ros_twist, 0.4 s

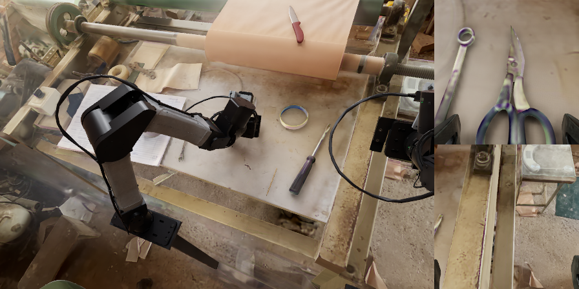R 328 -257 197, 73 0 -68, 1 -100 1, 98. L 409 144 20, 77 5 -63, 5 -100 -2, 77. Camera -51 -98 700, 42 36 -83, 37 -91 -21

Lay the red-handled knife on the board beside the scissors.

right_twist: {linear: {x: 0.000, y: 0.000, z: 0.000}, angular: {x: 0.00, y: 0.00, z: 0.00}}
right_gripper: {position: 0.098}
left_twist: {linear: {x: -0.009, y: 0.008, z: 0.005}, angular: {x: 0.04, y: 0.07, z: -0.01}}
left_gripper: {position: 0.078}
